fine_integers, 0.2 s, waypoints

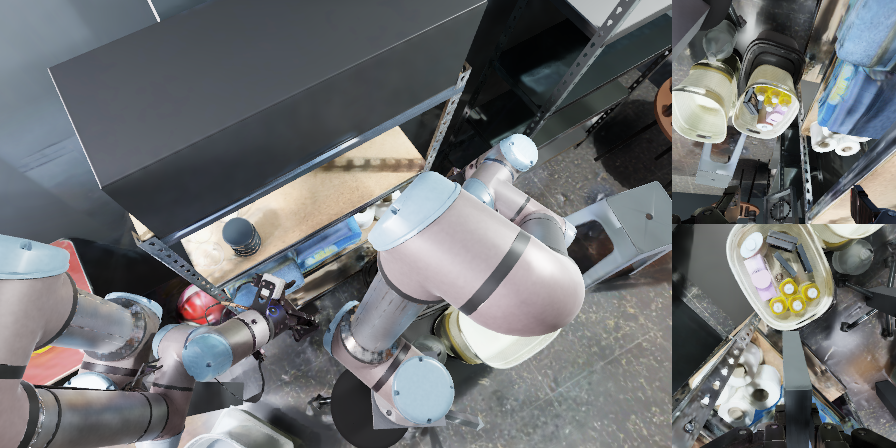R 460 -437 35, 8 32 -94, -97 26 0, 20. L 209 -87 92, 47 -56 -69, 77 64 0, 88. Camera 14 -145 1057, 36 -2 -93, -5 -100 0
45959,-43719,3480,-17440,22652,2993,2022,20913,-8714,9210,10051,21490,-4295,8760

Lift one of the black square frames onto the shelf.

42550,-36145,9829,-15421,23620,2670,35,20917,-8706,9214,10051,21493,-4291,8741
